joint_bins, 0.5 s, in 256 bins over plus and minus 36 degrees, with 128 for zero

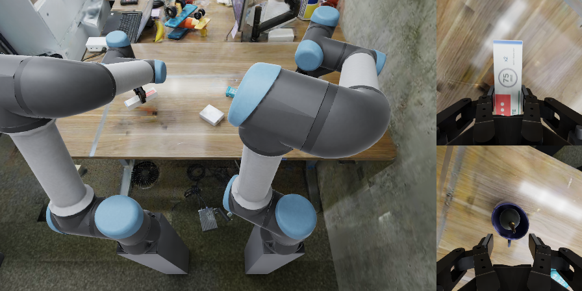R joints -206 -87 109 -112 -90 131, 495 -344 196, 0 0 -100, -39 92 0, 50. L joints -187 -71 108 -126 -90 -134, 561 317 82, -1 0 -100, 80 60 -1, 33. Camera -198 -48 918, 52 2 -86, 0 -100 -2

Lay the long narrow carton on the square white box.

128 128 128 128 128 128 151 127 129 128 128 128 129 66
